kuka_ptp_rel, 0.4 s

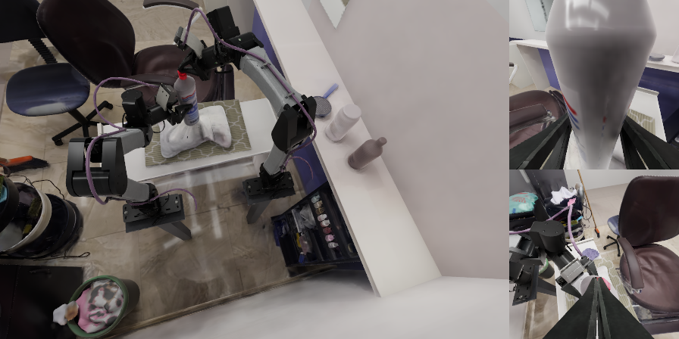R joints 22 89 94 -47 -42 -30, 327 23 353, 26 83 -50, 95 -31 -2, 0. L joints -10 79 30 35 51 10, 323 42 207, 47 -87 -16, -88 -48 2, 53. Camera -255 7 888, 35 -20 -91, -25 -96 12

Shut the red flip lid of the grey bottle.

R: PTP_REL {A1 -0.74, A2 0.00, A3 -1.64, A4 1.23, A5 -0.49, A6 -0.68}
L: GRIP(12.8)
